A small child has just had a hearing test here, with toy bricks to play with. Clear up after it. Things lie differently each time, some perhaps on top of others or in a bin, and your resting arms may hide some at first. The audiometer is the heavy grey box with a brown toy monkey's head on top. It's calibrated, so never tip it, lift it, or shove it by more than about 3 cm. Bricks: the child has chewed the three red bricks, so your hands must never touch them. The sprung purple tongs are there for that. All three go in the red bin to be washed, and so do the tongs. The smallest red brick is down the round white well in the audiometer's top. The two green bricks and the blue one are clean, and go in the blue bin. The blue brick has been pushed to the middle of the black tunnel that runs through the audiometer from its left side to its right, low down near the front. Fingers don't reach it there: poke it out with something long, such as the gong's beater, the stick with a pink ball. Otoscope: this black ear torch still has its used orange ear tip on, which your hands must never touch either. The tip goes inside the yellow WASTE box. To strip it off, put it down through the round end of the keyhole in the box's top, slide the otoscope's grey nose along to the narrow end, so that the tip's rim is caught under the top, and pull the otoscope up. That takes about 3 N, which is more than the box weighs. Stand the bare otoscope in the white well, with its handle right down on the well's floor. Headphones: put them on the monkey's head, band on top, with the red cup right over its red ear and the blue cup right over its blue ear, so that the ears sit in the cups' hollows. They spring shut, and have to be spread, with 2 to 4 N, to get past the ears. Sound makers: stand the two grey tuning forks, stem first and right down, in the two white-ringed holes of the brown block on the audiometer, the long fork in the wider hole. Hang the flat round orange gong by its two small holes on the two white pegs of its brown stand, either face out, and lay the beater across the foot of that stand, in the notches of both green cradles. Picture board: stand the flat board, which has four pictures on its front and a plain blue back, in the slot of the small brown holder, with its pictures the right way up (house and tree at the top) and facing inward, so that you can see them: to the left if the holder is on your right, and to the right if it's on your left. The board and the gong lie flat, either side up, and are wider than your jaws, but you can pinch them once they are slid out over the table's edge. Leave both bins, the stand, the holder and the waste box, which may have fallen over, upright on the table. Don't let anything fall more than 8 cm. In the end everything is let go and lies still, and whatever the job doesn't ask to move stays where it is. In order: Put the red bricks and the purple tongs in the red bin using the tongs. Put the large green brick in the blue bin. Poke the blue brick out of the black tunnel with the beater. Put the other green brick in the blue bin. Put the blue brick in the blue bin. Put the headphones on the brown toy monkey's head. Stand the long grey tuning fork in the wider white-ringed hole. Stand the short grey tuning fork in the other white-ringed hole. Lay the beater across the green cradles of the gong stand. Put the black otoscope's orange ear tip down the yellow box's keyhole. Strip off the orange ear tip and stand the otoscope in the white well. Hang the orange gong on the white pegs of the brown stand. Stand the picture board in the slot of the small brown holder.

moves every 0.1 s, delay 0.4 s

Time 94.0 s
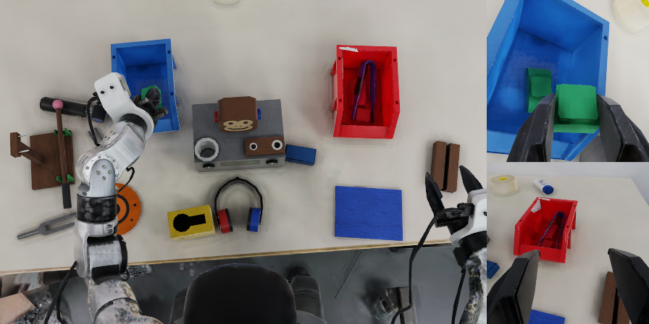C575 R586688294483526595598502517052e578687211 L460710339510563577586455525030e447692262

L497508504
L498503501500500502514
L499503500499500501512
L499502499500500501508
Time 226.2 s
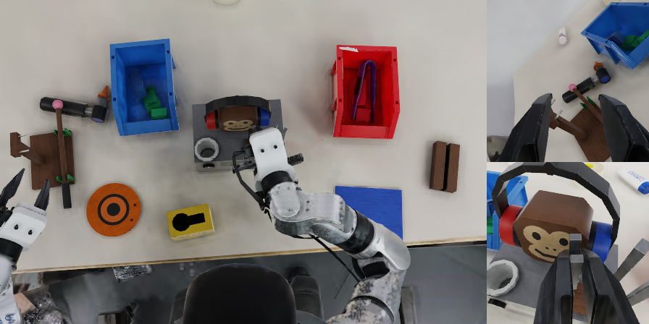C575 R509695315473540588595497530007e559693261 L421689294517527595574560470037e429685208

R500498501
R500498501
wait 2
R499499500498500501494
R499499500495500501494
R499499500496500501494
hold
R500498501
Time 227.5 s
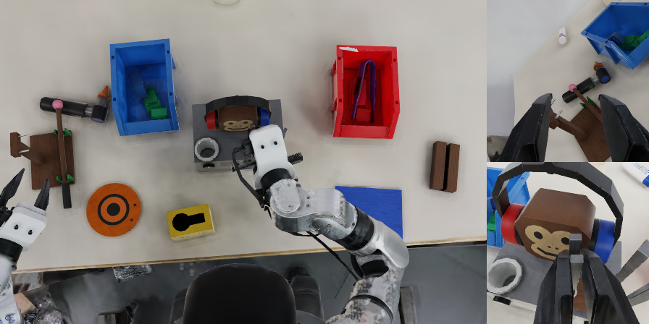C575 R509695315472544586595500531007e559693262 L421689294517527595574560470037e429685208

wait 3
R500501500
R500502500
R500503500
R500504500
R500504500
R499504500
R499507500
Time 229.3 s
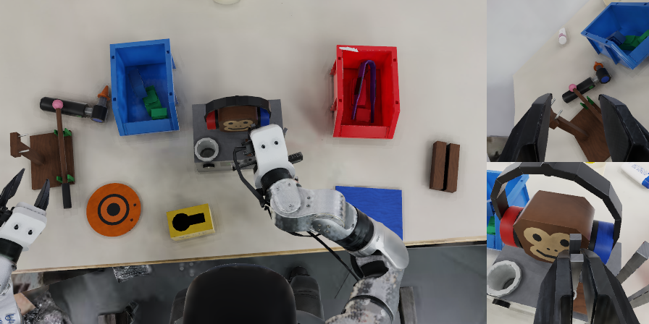C575 R509695315472543586595501530007e559693261 L421689294517527595574560470037e429685208

hold
hold
hold
hold
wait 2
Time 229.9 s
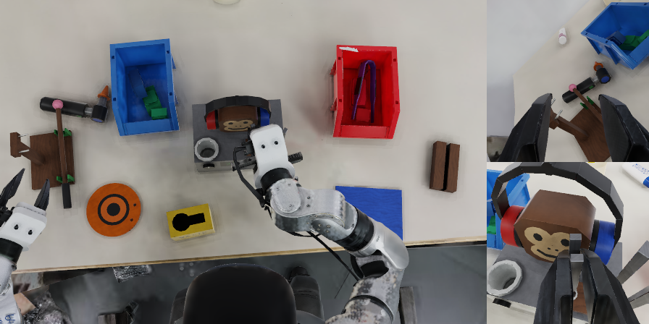C575 R509695315472543586595501531007e559693261 L421689294517527595574561470037e429685208

hold
hold
hold
hold
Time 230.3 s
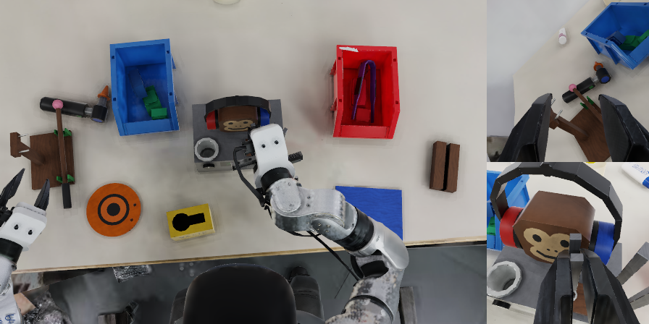C575 R509695316472542586595501530007e559693261 L421689294517527595574561470037e429685208

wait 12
R500500500
hold
hold
hold
hold
hold
hold
hold
R500500499
R500500498
R500500498
R500502497
R499503497
R499503497
R499505497
R499506498
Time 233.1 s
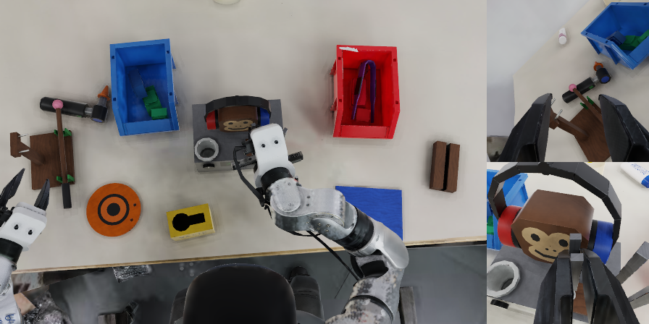C575 R509696316473543586595501530007e559693261 L421689294517527595574561470037e429685208

R499506498
R499505498
R499505498
R499505498
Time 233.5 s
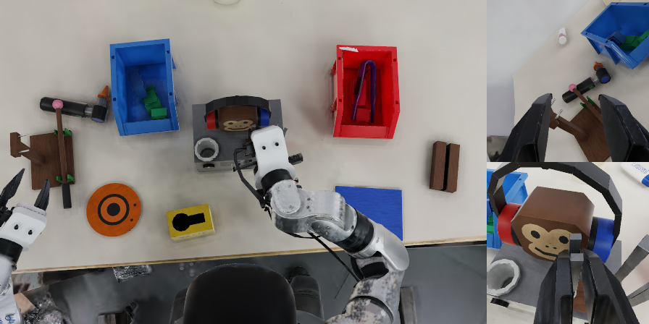C575 R509696315473542586595501530007e559694261 L421689294517527595574561470037e429685208

R499506498
R499505498
R499504498
R499504498
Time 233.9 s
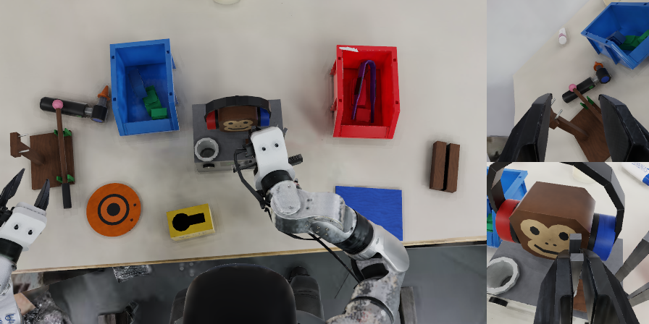C575 R509697315473542586595501530007e559694260 L421689294517527595574561470037e429685208

R499506498
R499506498
R500500500
R500500500
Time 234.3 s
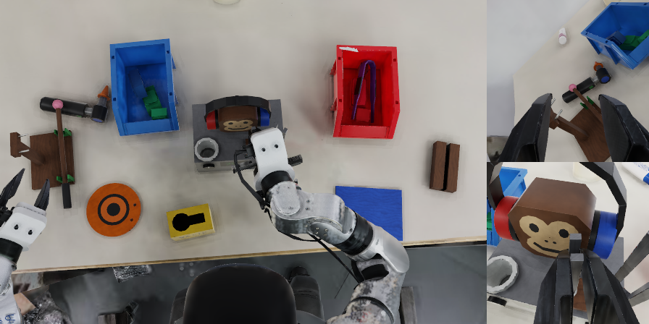C575 R509698315472542586595501530007e559695260 L421689294517527595574561470037e429685208

hold
hold
hold
hold
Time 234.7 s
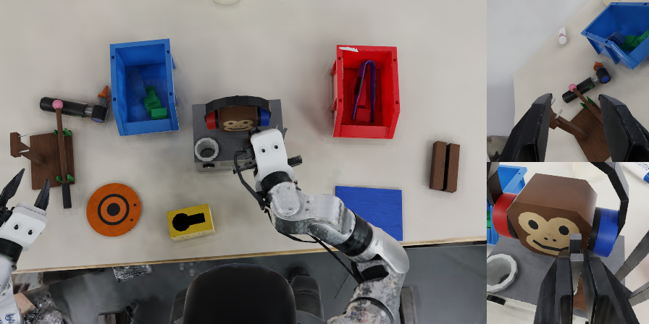C575 R509699315472542586595501530007e560695259 L421689294517527595574561470037e429685208

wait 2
R500502501
R500504501
R500507501
R499508501
R499508501
R499508500
R500500500
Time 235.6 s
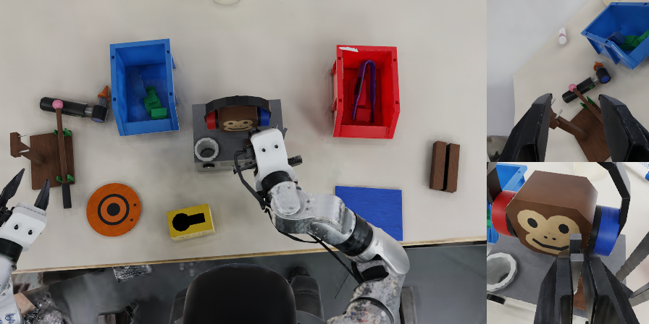C575 R509700315472543586595501531007e560695259 L421689294517527595574561470037e429685208

R500500500500500500494
hold
hold
hold
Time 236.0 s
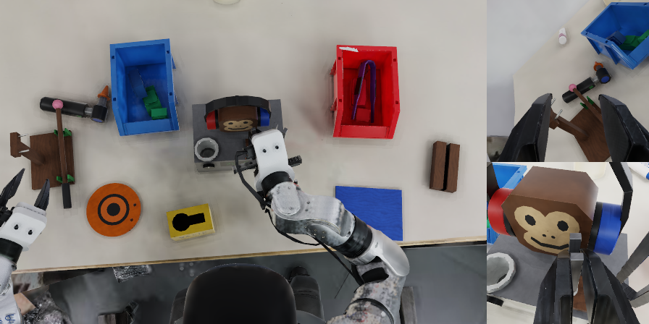C575 R509701316472541586595502530007e560696258 L421689294517527595574561470037e429685208

R500501500500500500514
R500501500500500500514
R500500500500500500511
R499498501
R499498501
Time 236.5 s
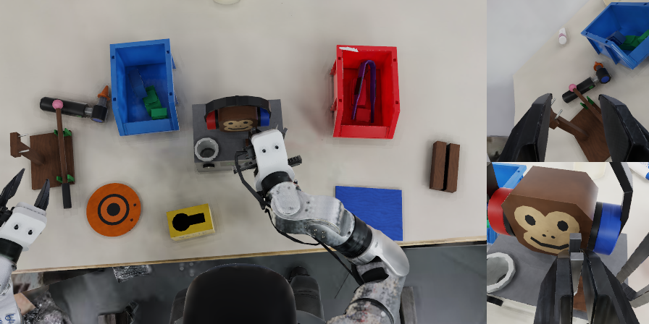C575 R509701316472542586595502530008e560696258 L421689294517527595574561470037e429685208

R499498500
R499498500
R499498500
R499498500
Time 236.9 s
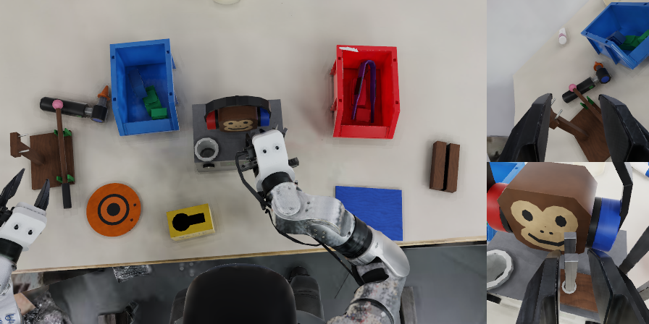C575 R509702316472543586595502530019e560696258 L421689294517527595574561470037e429685208

R502490491
R505482483
R505476476
R506474475
R504483483
R501493491
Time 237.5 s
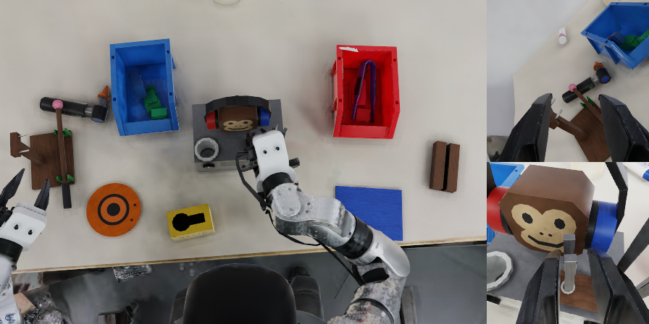C575 R510700314473542587596501529019e560696258 L421689294517527595574561470037e429685208

R500500497
hold
hold
hold
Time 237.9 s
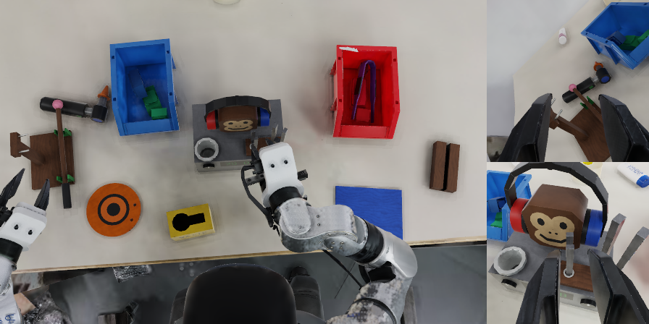C575 R512692308472541587595501530019e562694259 L421689294517527595574561470037e429685208

hold
R523500491502500503500 L499514497493491490500
R546500481505500507500 L499528495485482480500
R561495481508502507500 L500539492480476473500
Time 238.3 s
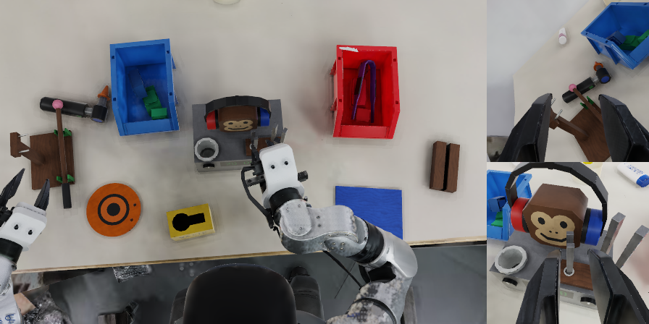C575 R512692307472541587595501530019e563694257 L421689294517527595574561470037e429685208

R561484489511503506500 L501542491479475473500
R564480496511504503500 L501546488478474474500
R568481498510505501500 L502547486477474474500
R570482498509505499500 L502549484476474474500
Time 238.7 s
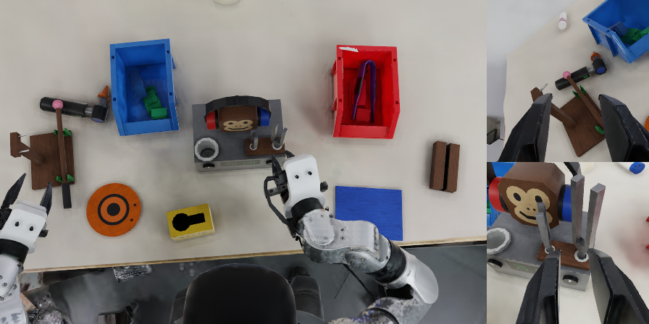C575 R523696303472542586596505529019e571694246 L420694292508534594585547476037e430685207

R574482499509506498500 L504552481474474474500
R574486495507505498500 L504537485481484483500
R575488493506505497500 L505522489489494492500
R575489491504505496500 L502509494495499499500
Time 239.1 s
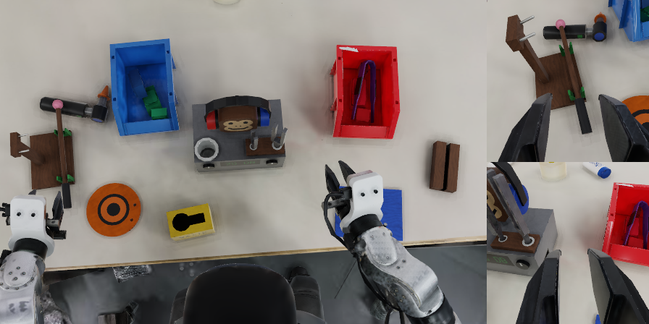C575 R545694299474535590597508525019e580689222 L419707289492555583599515499037e430688209

R574490489504504496500 L502503499
R550494492502503497500 L503503500e498496498
R526496495502502497500 L503502500e498495498
R507498498 L502501501
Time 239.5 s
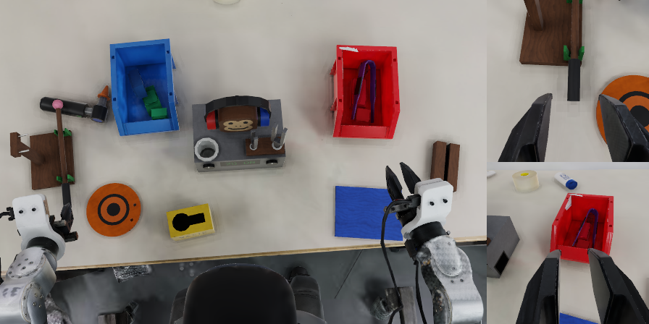C575 R570691297479529593598506520019e579686211 L420717285489570570599499517037e431693215

R504499499
R504500499
R504500499
R503500499
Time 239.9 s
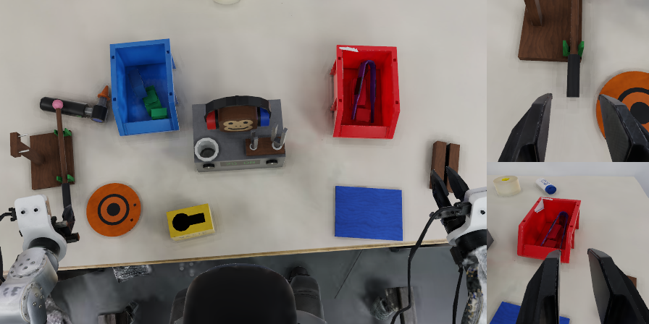C575 R584689295482526595598503518019e579684209 L420718285489571569599499517037e430692214

hold
hold
hold
hold
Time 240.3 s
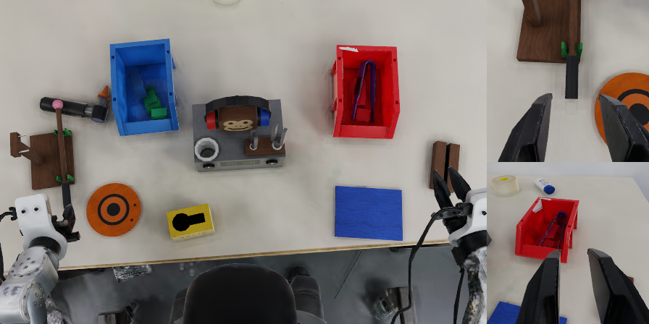C575 R585689295483526595598503517019e579684209 L421718285489571569599498517037e430692214

L499509503500500499500
L498517507
L496518508
L497516507
L498514506
L499511506
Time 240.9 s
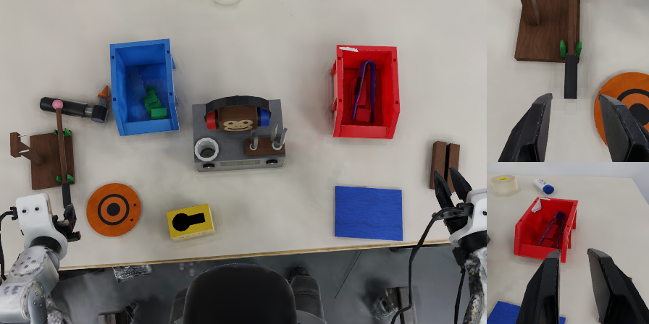C575 R585689295483526595598502517019e579684209 L421720286490572569599498517037e430692214

L499507505500501499500
L500506504
L499507504
L500506505
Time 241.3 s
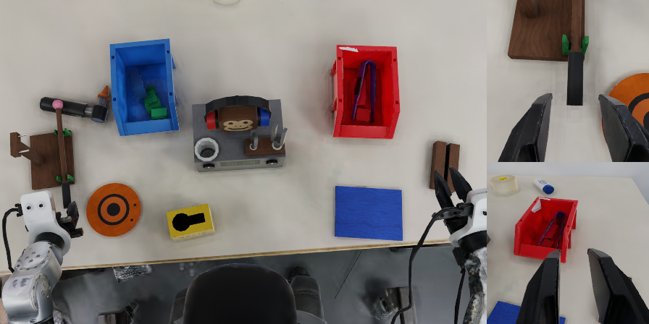C575 R585689295483526595598502517019e579683209 L420725288490572569599498517037e431693215

L500507505
L500505504
L500502502
hold
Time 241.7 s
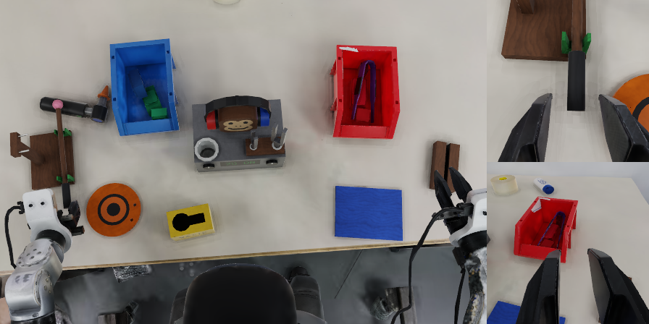C575 R585689295483526595598502517019e579683209 L419728289491572569599497516037e431694216

L501499502501500501463
L501499502501500501463
L501499501501500501478
L501499501501500500487
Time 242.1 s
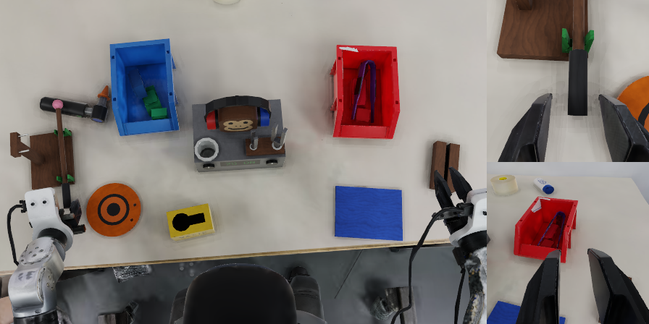C575 R585689295483526595598502517019e579683209 L419730290491572568599497516037e431694217

L500499501501500500487
L500499501501500500487
hold
hold
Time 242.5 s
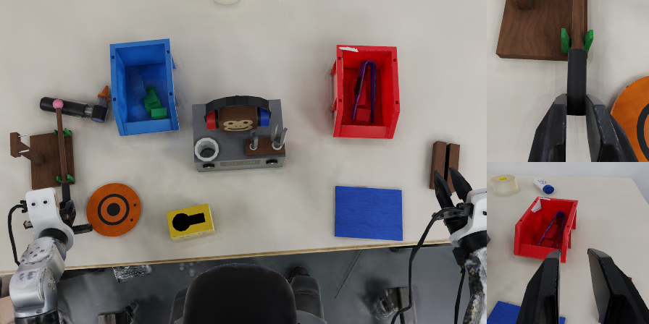C575 R585689295483526595598502517019e579683209 L420730290491572569599497516013e431695217

hold
hold
L500499498500500500504
L500499495
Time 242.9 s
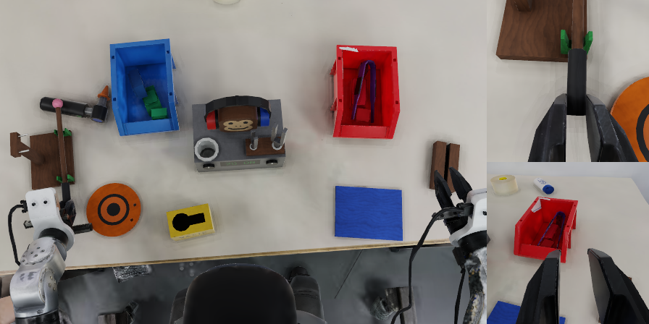C575 R585689295483526595598502517019e579683209 L420730290491572569599497516013e432695217

L501499493500500500490
L502499492
L502498490
L502497488
L502496488496501499490
L501496490492501498490
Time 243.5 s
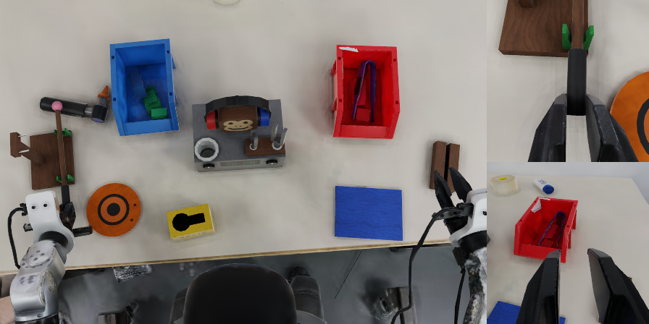C575 R585689295483526595598502517019e579683209 L420730288490572569599498516013e432694215

L500499493492501498490
L500501496495500499490
L499502497498499499516
L499501498499499500516
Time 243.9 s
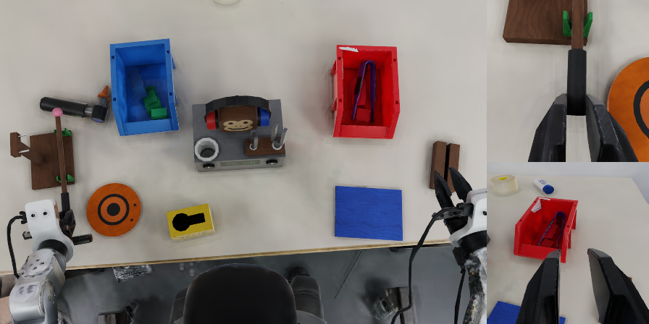C575 R585689295483526595598502517019e579683209 L420729285491573568599498516013e432694212

L499501499499499500512
hold
hold
hold
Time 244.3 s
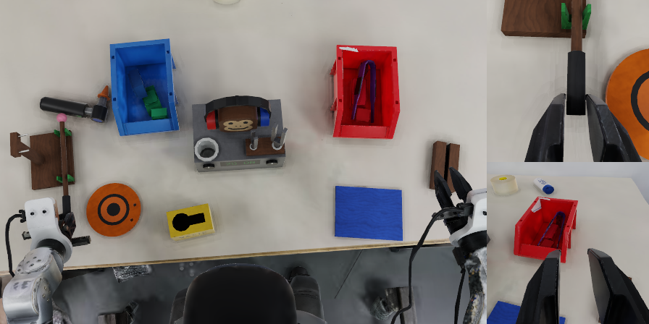C575 R585689295483526595598502517019e579683209 L420728284492576564599498515021e431692213

hold
hold
hold
L501488494
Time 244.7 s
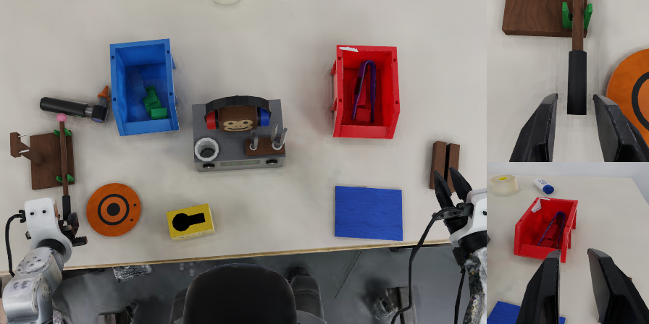C575 R585689295483526595598502517019e579683209 L420729283492577563599498516028e431692213

L502477489
L504469485
L504467485
L503478490
L502489495e498492494
L501497498e499495496
hold
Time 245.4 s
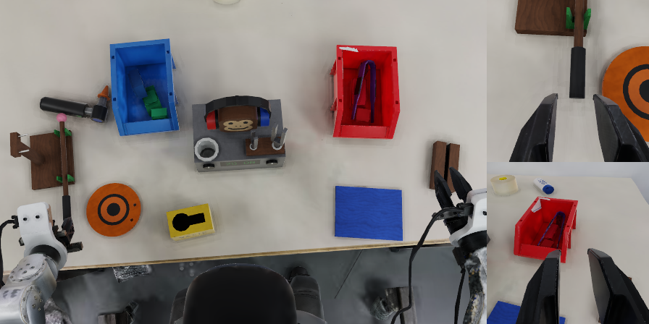C575 R585689295483526595598502517019e579683209 L420721279491577563599498517028e430690212

hold
hold
hold
hold
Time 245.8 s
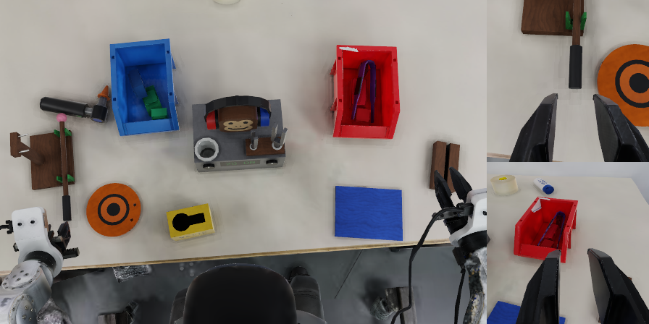C575 R585689295483526595598502517019e579683209 L421717277491578563599498516028e429688210

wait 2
L508504525506505499500
L516506551512510499500
L519511566514513500505
L519516567512513502505
L516521566509513503500
L513525566506513503500
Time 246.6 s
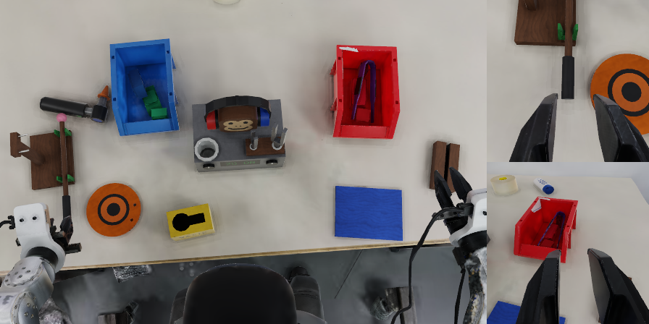C575 R585689295483526595598502517019e579683209 L423717283495573568599496512028e429689213

L503525565502513504500
L495524565499513505500
L492520538497509505500
L491518511495504505500
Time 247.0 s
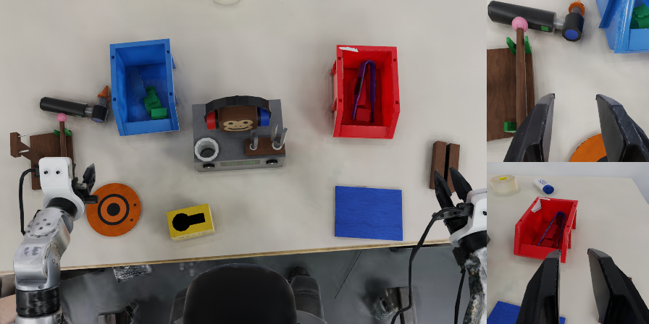C575 R585689295483526595598502517019e579683209 L430720309507560580600494495032e430693229

L496510497497502504500
hold
L502497503
L502497502
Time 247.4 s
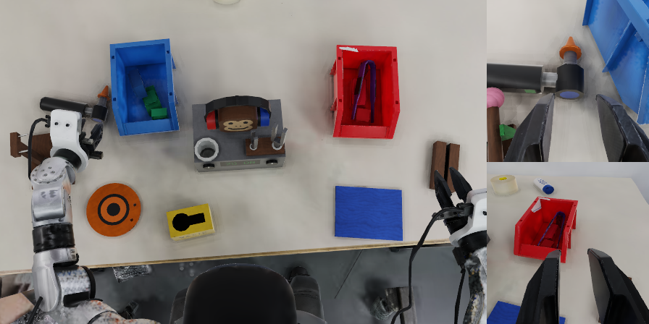C575 R585689295483526595598502517019e579683209 L430725328516558580598496483032e435691249

L502496502
L501497502
L501497502
hold
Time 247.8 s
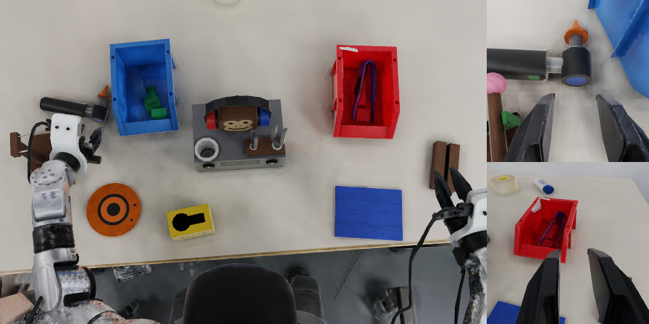C575 R585689295483526595598502517019e579683209 L429728327515560578598498483032e435691249

hold
hold
L499502503499499499500
L500505506
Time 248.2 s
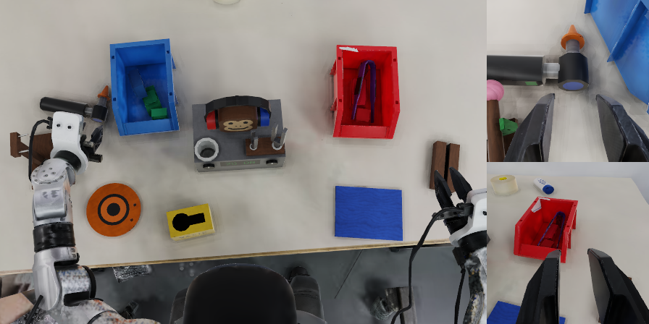C575 R585689295483526595598502517019e579683209 L430727328516560579598498481032e435691250

L500507507
L501509506
L500506503
L501505503
L502505504
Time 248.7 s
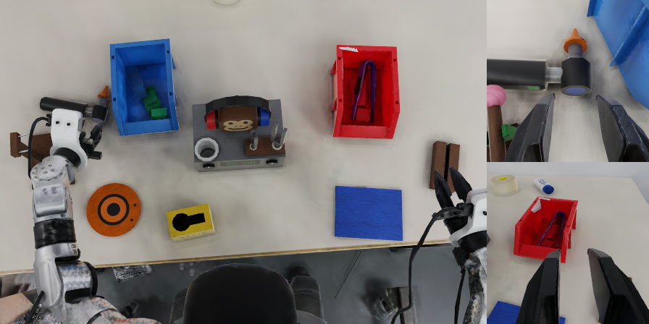C575 R585689295483526595598502517019e579683209 L429727329515560579598498482032e436690251

L503506506
L502507506
L502506503
L501504501
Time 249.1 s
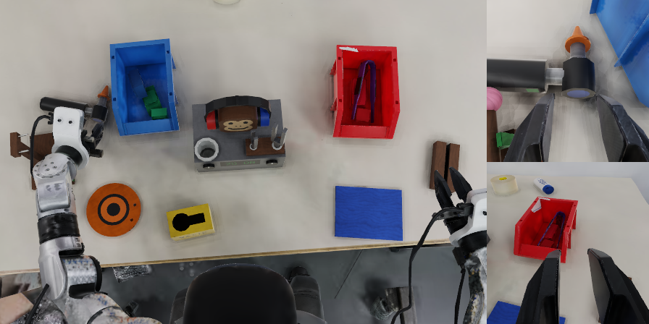C575 R585689295483526595598502517019e579683209 L429729331515560578598498483032e437690254

L502502500500501500480
L502502500499501500480
L502502500500501500486
L502502500500500500486
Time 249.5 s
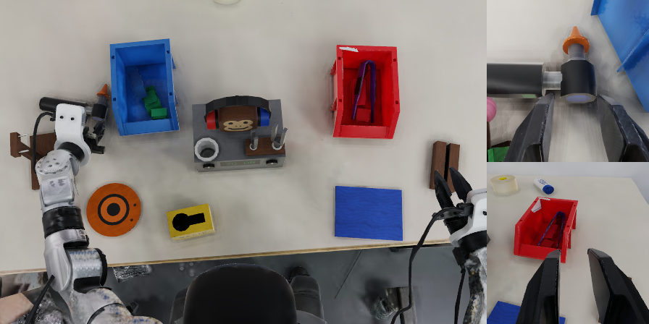C575 R585689295483526595598502517019e579683209 L430730333515560578598498483033e439690256

L502502500500500500486
L502501500
L501502500
L501502499
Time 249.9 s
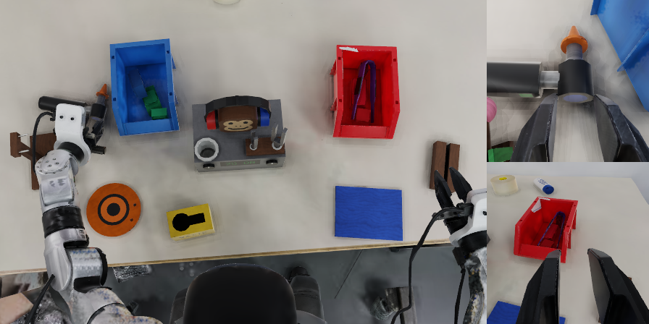C575 R585689295483526595598502517019e579683209 L430730333516560578598498482028e439690256

hold
hold
hold
L500501497
